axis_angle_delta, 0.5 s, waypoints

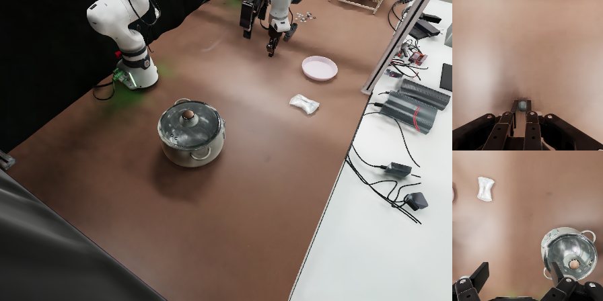R 580 -527 464, -6 7 -100, 4 -100 -7, 88. L 462 0 18, 0 0 -100, 2 -100 0, 14. Camera 857 -1143 855, -28 47 -84, 85 52 0

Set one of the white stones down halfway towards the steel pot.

left position: 0.4 -0.3 0.5; rotation: 0.94 0.33 -0.07 0.5; gripper: 0.0
